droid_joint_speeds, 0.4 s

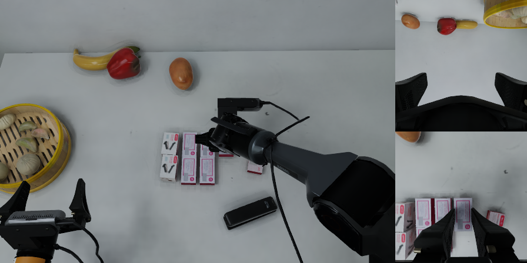R joints 44 119 -77 -24 41 61, 352 -32 36, 34 0 -94, 0 -100 0, 32. L joints 2 -3 0 -3 17 -1, 183 300 196, 98 4 -20, -5 100 -3, 100. Camera 3 2 830, 43 4 -90, 3 -100 -3

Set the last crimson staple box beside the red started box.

[0.00, 0.04, 0.04, -0.04, -0.08, 0.05, 0.71, 0.00, 0.00, 0.00, 0.00, 0.00, 0.00, 0.00]
